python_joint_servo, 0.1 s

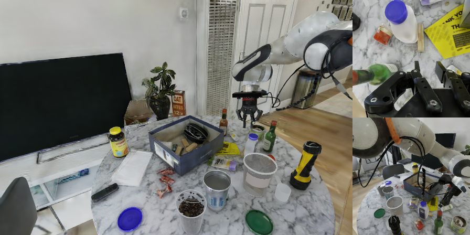R joints -20 56 -15 -68 25 96 43, 576 -273 120, -27 39 -88, 96 16 -22, 34. Camera 229 528 591, 68 -58 -45, -66 -75 -5
arm.servo_j([-0.350, 0.982, -0.267, -1.183, 0.429, 1.678, 0.744])
arm.gripper.move(0.034)

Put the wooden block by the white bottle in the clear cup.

arm.servo_j([-0.329, 0.980, -0.264, -1.236, 0.426, 1.726, 0.732])
